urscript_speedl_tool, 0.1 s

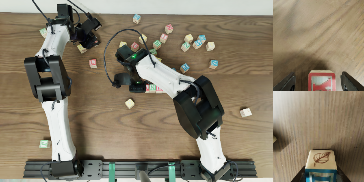R 15 754 277, 0 100 1, -1 -1 100, 30. L -189 753 527, 46 80 38, 63 0 -77, 53. Camera 787, 2 95 32, 100 -2 0

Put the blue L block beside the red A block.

speedl(in_tool([-0.001, 0.004, -0.003, 0.00, 0.00, 0.00]), a=5) # right
rq_move(207) # right
speedl(in_tool([0.000, 0.000, 0.000, 0.00, 0.00, 0.00]), a=5) # left
rq_move(118) # left
